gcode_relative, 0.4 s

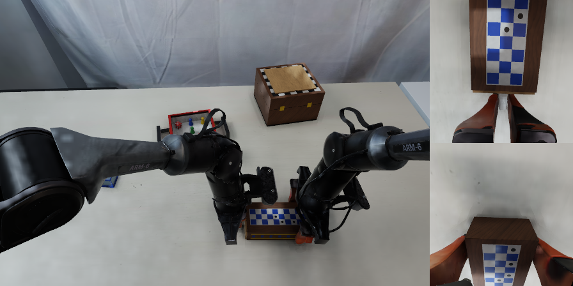R 214 -210 28, 0 17 -99, -100 2 1, 70. L 220 -75 26, -1 -16 -99, -100 4 0, 10. Camera -75 -37 592, 68 0 -73, -3 -100 -3

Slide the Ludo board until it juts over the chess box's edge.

T1 G91 G1 X0.3 Y1.1 Z1.0 A0.2 B-0.1 C-0.4 S89.6
T2 G91 G1 X-0.5 Y-0.1 Z-0.8 A0.3 B-0.1 C0.2 S29.7
